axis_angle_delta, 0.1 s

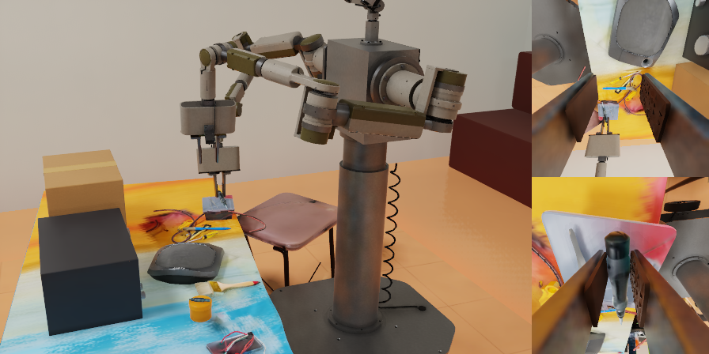R 384 -348 68, 3 20 -98, -100 9 -1, 19. L 519 25 335, -2 -17 -98, 99 -16 1, 39. Camera 946 1677 894, -32 -88 -34, -94 34 0

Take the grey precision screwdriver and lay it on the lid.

right position: -0.1 0.0 -0.6; rotation: 0.14 0.99 0.10 0.1; gripper: 0.0
left rotation: 0.01 0.17 0.98 0.1; gripper: 4.0
